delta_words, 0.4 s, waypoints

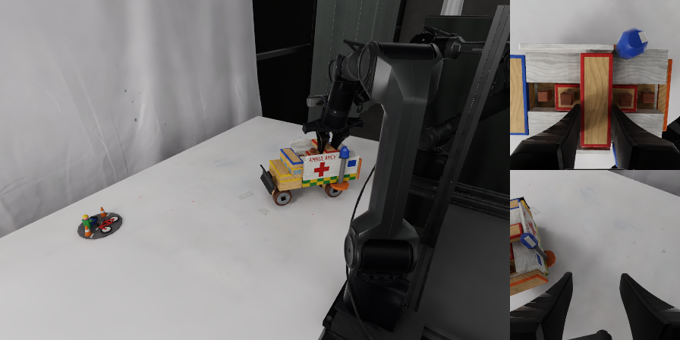R 320 256 965, -72 68 9, 12 0 99, 49. L 196 339 774, -7 97 25, 96 0 28, 31. Camera 497, 0 47 88, 100 0 0

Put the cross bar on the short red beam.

R right 1 tipaway 0 open 1 L left 1 down 6 near 1 cw 1 close 31
